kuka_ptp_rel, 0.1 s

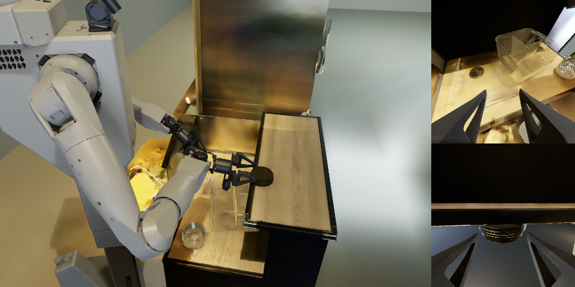R joints -31 -36 75 105 132 -8 80, 569 -82 335, 96 -24 -15, 24 97 0, 89. L joints -29 45 -10 -107 25 6 16, 400 267 184, 69 -52 -51, -60 -80 0, 60. Camera 306 -1034 1135, 10 82 -56, 99 -12 0

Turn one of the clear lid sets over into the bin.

R: PTP_REL {A1 0.50, A2 -0.35, A3 0.13, A4 1.16, A5 0.16, A6 -1.02, A7 0.23}
R: GRIP(90.0)
L: GRIP(60.1)
